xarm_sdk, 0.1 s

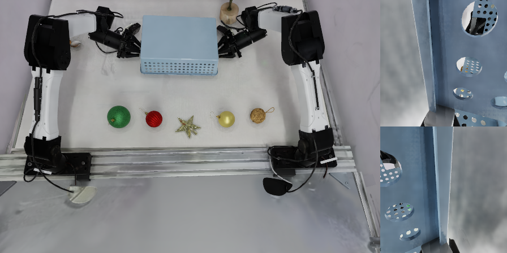R 420 -135 33, -22 88 -41, 0 -42 -91, 16. L 423 135 49, -21 -91 -37, -1 -37 93, 15. Camera -222 -19 876, 38 -1 -93, -3 -100 0
right.set_servo_cartesian([420.3, -134.9, 33.1, -114.5, 5.4, 11.8])
right.set_gripper_position(151)
left.set_servo_cartesian([423.1, 135.4, 48.5, 111.5, 3.9, -11.4])
left.set_gripper_position(138)

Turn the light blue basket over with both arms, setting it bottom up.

right.set_servo_cartesian([414.7, -133.8, 27.8, -114.6, 7.5, 12.7])
right.set_gripper_position(83)
left.set_servo_cartesian([419.0, 139.2, 28.8, 114.5, 6.4, -11.1])
left.set_gripper_position(82)
